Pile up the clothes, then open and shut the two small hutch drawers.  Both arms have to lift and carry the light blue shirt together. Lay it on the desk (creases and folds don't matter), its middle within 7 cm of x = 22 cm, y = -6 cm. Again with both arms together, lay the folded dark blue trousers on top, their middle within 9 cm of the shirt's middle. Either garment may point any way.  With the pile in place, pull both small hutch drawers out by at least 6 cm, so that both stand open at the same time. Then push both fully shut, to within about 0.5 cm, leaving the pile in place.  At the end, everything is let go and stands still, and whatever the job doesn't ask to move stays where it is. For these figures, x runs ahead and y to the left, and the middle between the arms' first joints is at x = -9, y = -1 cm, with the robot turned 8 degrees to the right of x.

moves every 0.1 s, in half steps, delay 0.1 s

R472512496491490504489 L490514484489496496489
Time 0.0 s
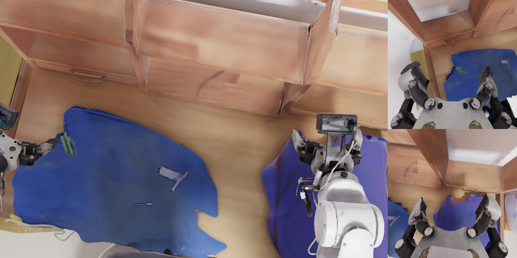C578 R569747299503560580600501496120e563738178 L418741303533560573590504456120e403727183

R445522490481480508489 L480528465478494493489
R417532487474468512476 L467544450469492490476
R403538486470462513482 L459554441463488490482
R397540486468460513472 L455558436459486490472
R395538486467460515481e538490561 L457556434459488488481e440458478
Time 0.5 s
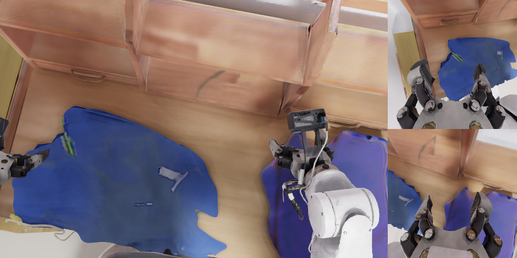C578 R552755296479575563598512518091e565738185 L412751292534573559592487463092e400724180

R395538486467460515472e541484569 L455556434459488488472e427448477
R402542484466460512482 L452562431457490491481
R398542483466460513472 L456560430459488488472
R394540484467460515481e531470585 L457558434459488488481e450456495
R411546485470464511476e521470579 L461560441463488490476e442450498
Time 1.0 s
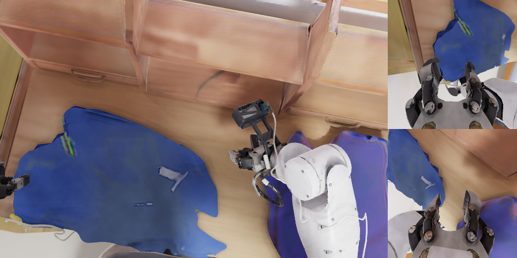C578 R524766291450583525582536544049e570735202 L403764275539586534592465481050e389716178

R426552487475470507486 L465566444466492493485
R445550490483480506489 L483562461476494495489
R463548492491488504500e504488528 L493554479487496497495e473476506
R485528497496496501500e517488515 L501528494e474476504
R502512498 L496512489
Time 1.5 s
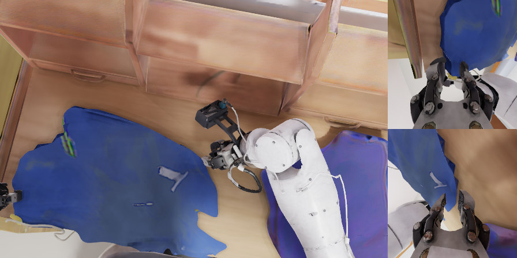C578 R509777288442582502570549552028e571731214 L398778266543588519590457495029e380709178

L499502496
hold
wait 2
R495520497 L504522501
R493538495 L510540500
R492534491e517492502 L510532500e485488507
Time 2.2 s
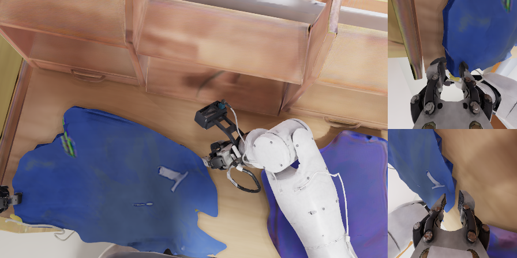C578 R509780288443582502571548552028e572730215 L398781265542589518591458495028e379708179

R490528490e522488507 L513524501e481484508
R494526493 L509526496
R492526491 L513526495
R492520491 L513518501
R488512490e513492505 L515510501
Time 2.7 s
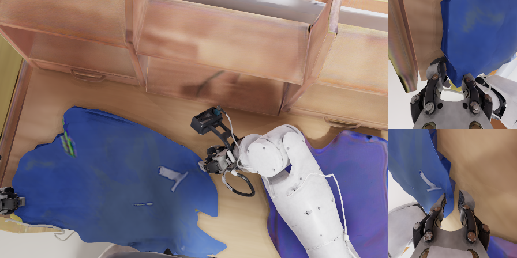C578 R507787287443582502571548552028e574729215 L400788265542589517591458495028e377707180

R488506490e518488508 L515504501e494496501
R494504491 L515502501e494494501
R490502492 L514502499
R488502492 L514502497
R488502492 L514500499
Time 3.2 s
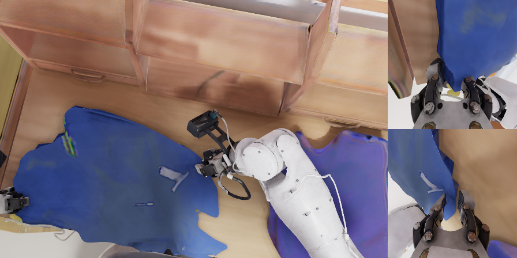C578 R505788285444583502571547552028e576728215 L403789266542589518591458495028e377707181

R488502492498500502472e511492506 L512500499502502498472
R488502490498498502472e514490507 L514500499502502498473
R496502493500498498484 L508500498500500500485
R497498497500498500491 L506498499500500498491
R497498497500498502491 L506498499500500498491
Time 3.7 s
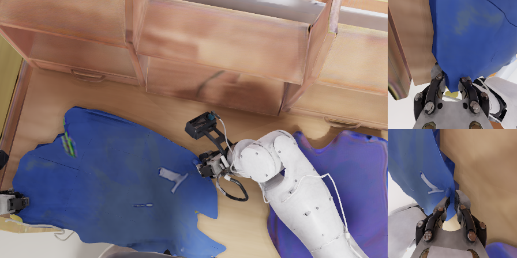C578 R504788284444583502571548552009e577727216 L404789265542589518591458495009e377707180

R495500495498498502491 L504498499500500498491
R495500495 L504498499
R495500497
R493498497
R493498497
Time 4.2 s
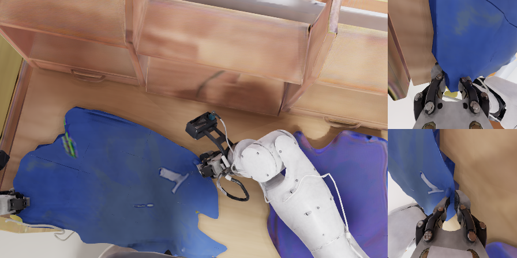C578 R504788284443582501571548552009e578727216 L404789265543589518590458495009e377707180

R493498497
R493498497
R491470498 L504470501
R489442498 L509442502
R485410499 L514414507
R485396495502502502491 L518398508
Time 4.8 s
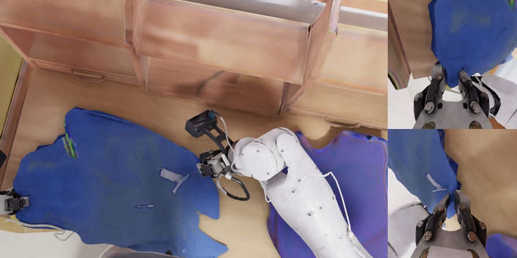C578 R504781284444583501572548551009e579726217 L405782265543589517590457496009e376705179

R490388490502504502491e538466516 L521390514502506502491e462452506
R501388487502506502491e549458516 L520390516503510503491e451444521
R521404483504510499491 L521404522503514503491
R530416477502514500491 L522420526501516504492
R522454487502510500491 L512454520503510503492e471472535
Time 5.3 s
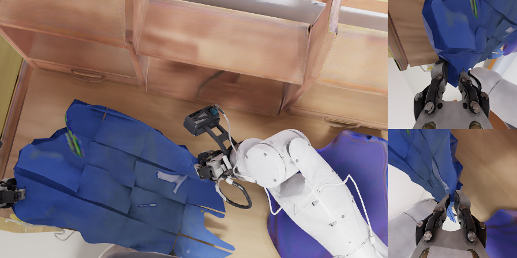C578 R504756280443582505574549546009e587719219 L412756268545588514589456489009e369696182

R510484498e518484500 L501482512505504503492e483476514
Re511488504 L494502499
R507500503 L494502501
R503500503 L495500503
R503500503 L497500503
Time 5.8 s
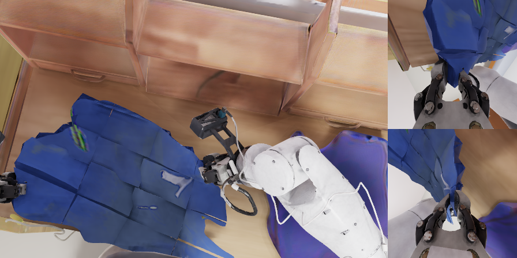C578 R506752278443582507575548545009e591717217 L413752270545588514589457486009e366693185

L497500503
hold
hold
hold
hold
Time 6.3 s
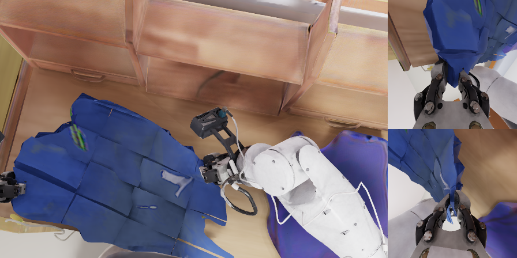C578 R506752278443582507575548545009e591717217 L413752270544589514589458486009e365693186

hold
R520502481500510500491 L524500517500512500491
R539502461500522500491 L548502535500524500492
R556504439498532500491 L572502550500534500492e455446633
R562504429500536500491e570462391 L580502556498538500491e458416665
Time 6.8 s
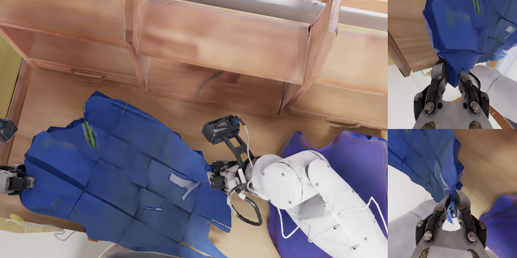C578 R511752274444582514580548536009e596715210 L419753275546588510587457476009e362691196

R567508424500538500491e568446381 L574506547498536500492
R540508448498520498491 L542506534500526502492
R540510448498522498491 L546506541501528504492e533562575
R544524448500530500491 L568522551500532502492e558618578
R552546436498530498491 L595534559501536496492e577620592
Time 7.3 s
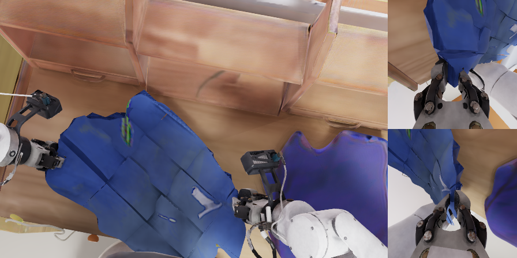C578 R524754261450582529587548513009e608706188 L433756285544590496579459455009e360685224

R538566447496520499491 L578556547501528496492
R528576459498514498491 L546572533502516498491
R516578472498508500491 L517584513498508498492
R510578479 L503586505e517516511
R505570487 L496576501e510508508
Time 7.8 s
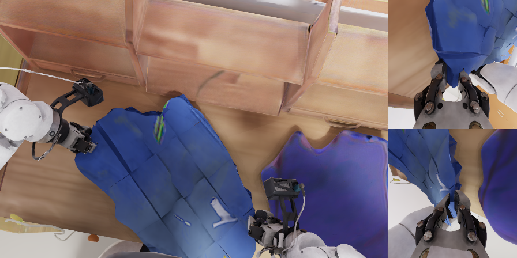C578 R533770252456582536588547500009e611697175 L444772294544589489570458442009e374704237

R503562487 L496564499
R501550487 L498550498
R500544490e485524489 L501542496
R496524493e488518490 L503524495
R495508495 L505510495
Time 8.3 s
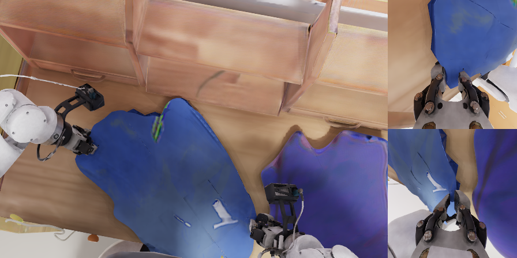C578 R535783251456582536588547499009e609702173 L442786295544589489570458442009e376706238

R495500497 L505502497
R495500497 L507500496
R493500497 L507500496
R495500497 L505500497
R495498497 L505500497
R495498497 L505500497
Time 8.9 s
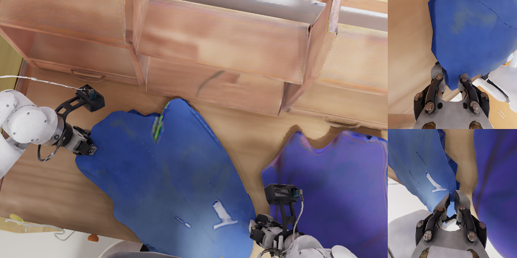C578 R535783250456582536588548499009e608703172 L442786295544589489570458442009e377707238

R496498499 L505500497
R496498499 L504500499
L504498499
L504498499
L504498499
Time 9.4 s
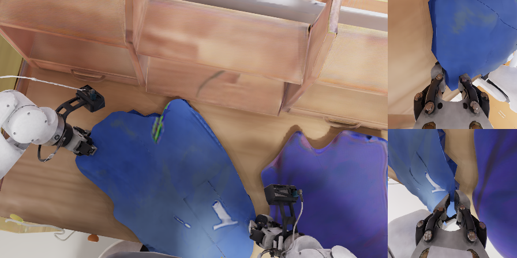C578 R535783250456582536588548499009e608703172 L442787295544589488570458442009e377707238

L504498499
R500496500498498500514 L502496500502500500514
R504494499498498500511 L498494502502500500511
R513488503502500500522 L491490506500500500523
R525488503502502498515 L478488513498498502515
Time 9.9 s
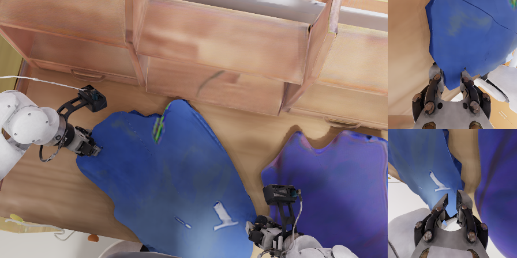C578 R534782250454582534587549500021e609701172 L443786294546588489569457441021e376706238

R527466500500502498522 L473464518500498502522
R529444502500500498514 L472442520502498502514
R526434505502500498520 L478430519502500502520e473456508
R517434502501500496513 L485430514502500502514e473454510
R511462502501500496508 L486458509503500503509
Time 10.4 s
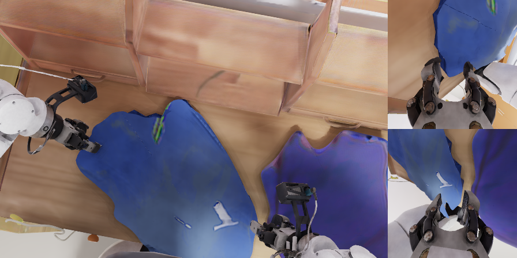C578 R538770250454582535587550499052e614690173 L440774297546588488568456442052e373701239

R509488502 L489486504
R506502501 L490500502
R506502501 L490502502
R507502503 L490502502
R507502503 L490502502
R505502503 L492502502
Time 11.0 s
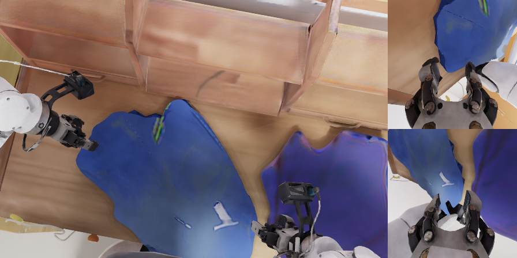C578 R539767250454582535587549500057e616685174 L439770298546588489568457441057e372698240

R504502501 L496500501
hold
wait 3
R521500504500502502500 L536498488496496499500
R544498507500504502500 L572496474493490497500
R572500511500506500508 L615492457492490491500
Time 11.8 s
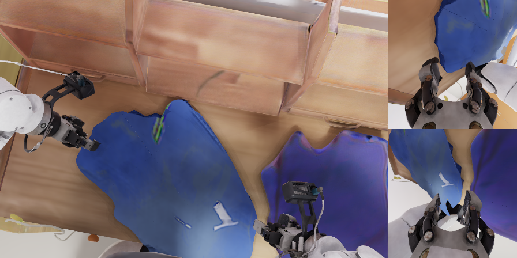C578 R542767251454581536587550499057e616680176 L442770297545589489571457445057e373699240

R584498510500508502508 L632490449490488490500
R592500511502508500510 L643490442488488490507
R593504506500508498506 L643490444490486490507
R592500511500508500508 L643490444490486490507
R593498513502508502505 L641490443488488490500
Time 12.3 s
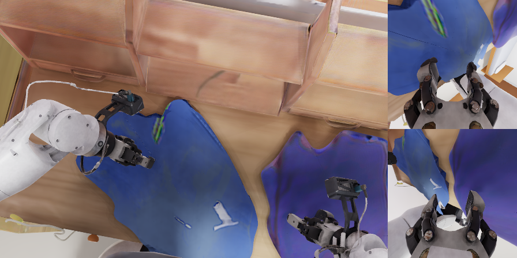C578 R561766254454579540585552494069e618658183 L474768285552584488575448459063e382709242

R591498513502508502508 L643488442487488488500
R591498513500510502506 L644486446489486488500
R591496513500510502508 L642486445490486490505
R591498513502508502505 L641488441488486490505
R588498512502508502508 L641490443488486490506
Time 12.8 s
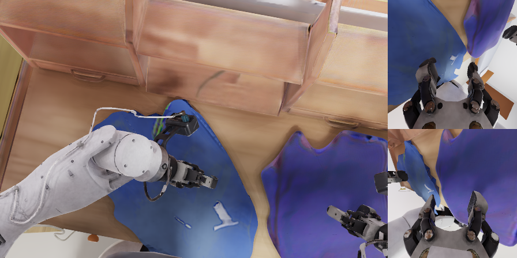C578 R583765257455577545583555489081e616652184 L509765273560579488575439476068e402722243

R586498512502510502506 L639492443488486490500
R570512509500508502506 L629506452490490492500e611536464
R555526507500504502500 L618520458492494493500e608528458
R528536504 L592532470493496497500
R513540501 L570538481
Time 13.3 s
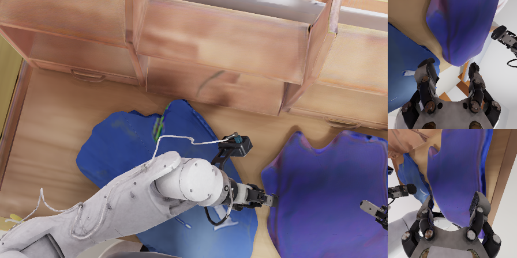C578 R600767260456576548581556485089e617656182 L540767262566574489573433488072e426730237

R502524500 L535526490
R500508500 L511508494
hold
hold
hold
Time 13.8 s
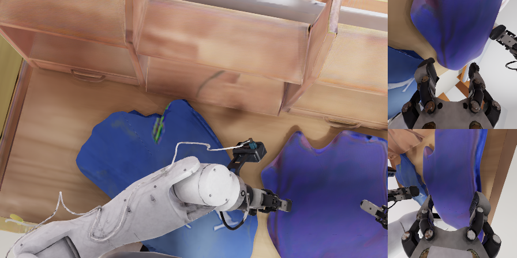C578 R601771260456576548581556485089e618663181 L546771260566574488573433489072e433731235

R492522502 L508520500
R486544503 L514540499
R480552502 L513554495
R482546504 L513550495
R489530504 L509536496
R491524506 L509528496
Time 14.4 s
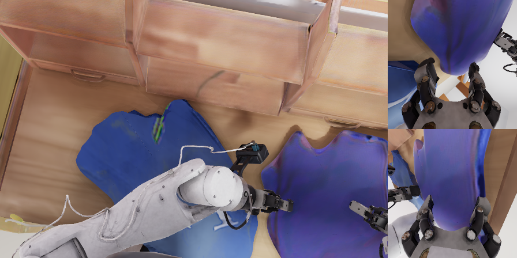C578 R598781260456576548581556485089e618675177 L549780261566574489573433489072e436731233

R493522508 L509524496
R493516504 L507518494
R489504504 L511508496
R485500505 L516502497
R486498503 L514498497
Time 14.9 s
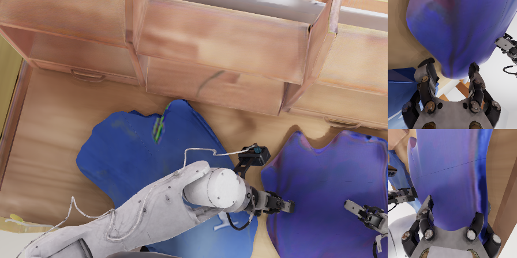C578 R597785260457576548581556484090e617681176 L551785260566574488573433489073e438731233

R484496503 L514494497
R480494504 L516492497
R478494503 L518490496
R474492502501498506491 L519488494499502496493
R469492500501498506491 L521486491499502496493
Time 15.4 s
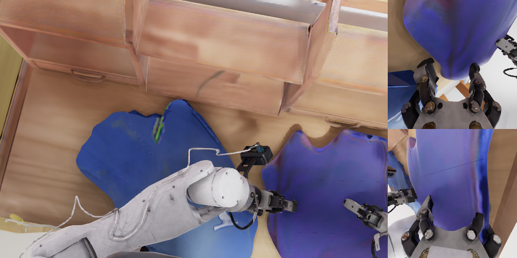C578 R597785261459577548582554483090e617681176 L552785261565575489574434489074e440730233

R467490501501498506492 L521486491499502496494
R466490501502498508495 L520484488e513500495
R466492501502496510500 L517484486
R464492502502496510500 L515484484
R466492501504496509506 L517484484499502494506
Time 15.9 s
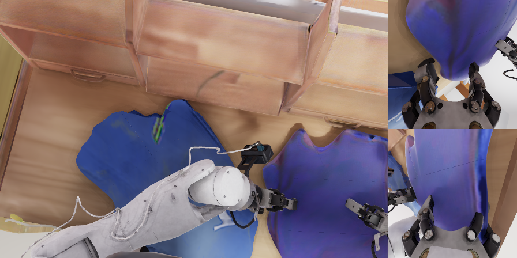C578 R598785261460578548583553482086e617680176 L552785262565576490575434490072e441730233

R466492503504496509500 L517484486499502494500
R466492501502496508500 L517484484499504494500
R466492501502496508500 L517484484499504494500
R466492501502496510500 L517484484499504494500
R466492501502496510500 L517484484499504494500
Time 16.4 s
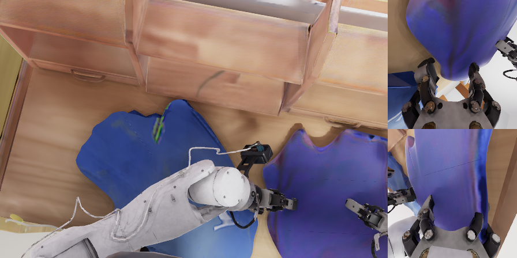C578 R598785261460578548583553482086e617680176 L552785262565576490575434490072e441731233

R466492501502496510500 L517484484499504494500
R466478503504496509490 L514470487499504494490
R470464504504496509490 L510456488499504494490
R470436504503496512487 L506428489498504492490
R471418506503496512488 L502410491500504490490
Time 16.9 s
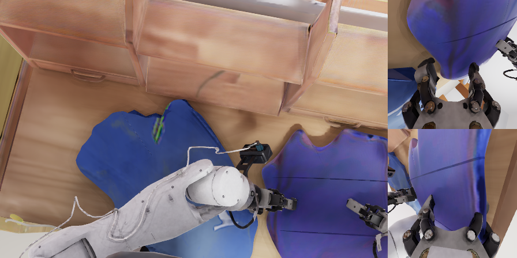C578 R597781261459577548582554482083e617675177 L551782262565575490575434490072e439731233

R469402509503496514484 L501394496501504485490
R469398507501496516486 L497386495499504486490
R462398512501496516485 L490384500499504484490
R454402516503496516488 L483384506501504484490e482500504
R448412517503494516487 L479398509501504485483e486502501
